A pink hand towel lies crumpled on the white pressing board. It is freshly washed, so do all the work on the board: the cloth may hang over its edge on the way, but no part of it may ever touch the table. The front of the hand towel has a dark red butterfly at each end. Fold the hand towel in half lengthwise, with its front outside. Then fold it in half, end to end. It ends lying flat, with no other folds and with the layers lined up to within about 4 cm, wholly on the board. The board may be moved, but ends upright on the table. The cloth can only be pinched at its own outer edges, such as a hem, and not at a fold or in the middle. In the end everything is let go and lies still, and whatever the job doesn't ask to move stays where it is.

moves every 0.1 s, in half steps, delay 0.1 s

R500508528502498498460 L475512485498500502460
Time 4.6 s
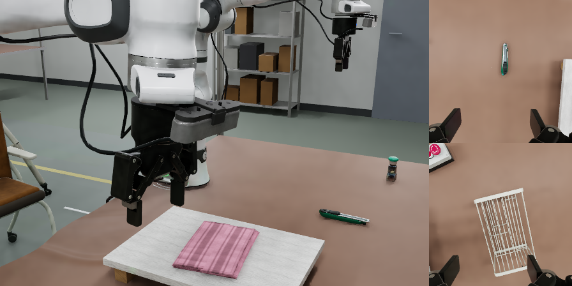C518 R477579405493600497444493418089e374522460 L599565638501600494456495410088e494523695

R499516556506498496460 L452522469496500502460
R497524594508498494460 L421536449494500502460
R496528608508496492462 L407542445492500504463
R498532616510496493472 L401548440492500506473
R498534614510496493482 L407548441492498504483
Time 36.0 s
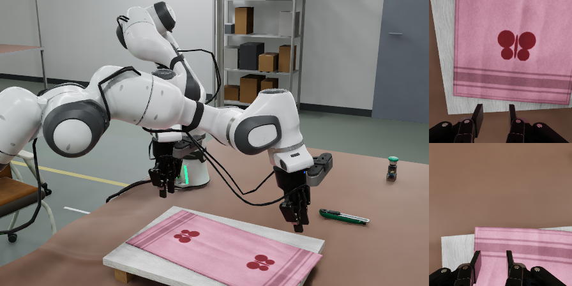C518 R551646519521598498448510415038e424560484 L459645574500600499448500414037e435534683

R427520404501498518500 L450520395
R429516404503498518500 L446520395
R429516408503500518500 L444516397
R433516410501500518500 L449512401502502500500
R450512435501498512500 L464506426
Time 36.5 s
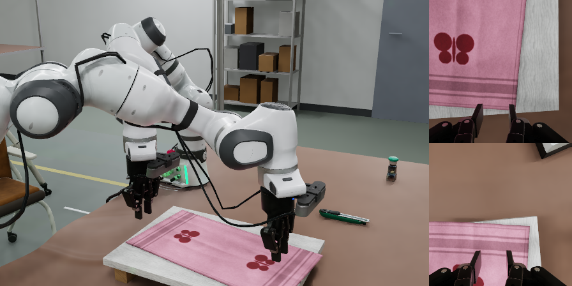C518 R533651493504600499447501415038e418549474 L445651548500600500447500415037e430547665

R464508458502498508500 L475502447
R481502485 L487496477
R492500500 L496496492
R498498504 L502498500
L502496498
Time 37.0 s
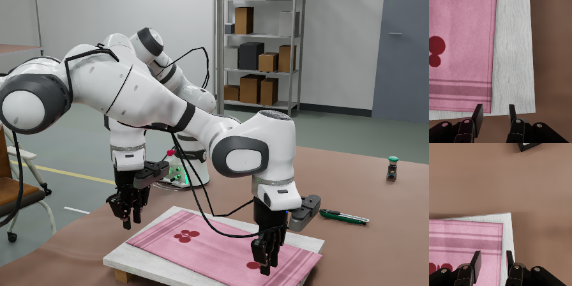C518 R528652487500600500448500415038e415546471 L442652542500600501447501415037e429554657

L502496498
L502496498
L502496498
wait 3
R496540498500506500500 L501540520500506500500
R494582496500512500500 L502582540500512500500
R496588494500510500500 L500586534498508500500
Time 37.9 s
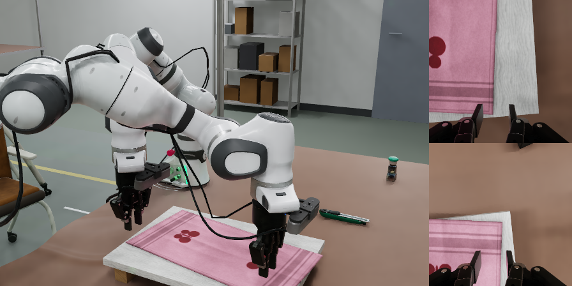C518 R527660487500600500444500417038e416547471 L442659546500600502444502417037e429554657

R502558496 L499556514
R504518500 L498524500
R502516500 L500520500
R502516500 L500516498
R502512498 L498510498
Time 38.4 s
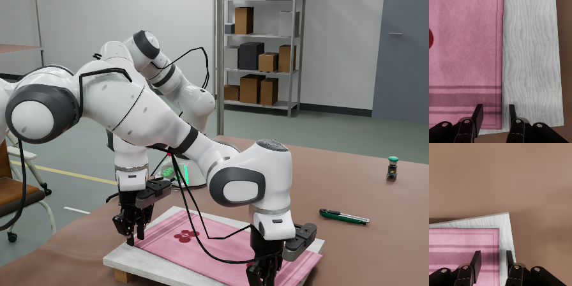C518 R527669487500600501443500418038e419550471 L442668548501600500443501418037e426556658

R502502498498500498462 L500504498500502502463
R502500498498500498462 L500502498500502502463
R500502498498502500466 L500502498500500500467
R500500498498502500476 L498500500500500500477
R502500498498500500486 L498500500500500500487
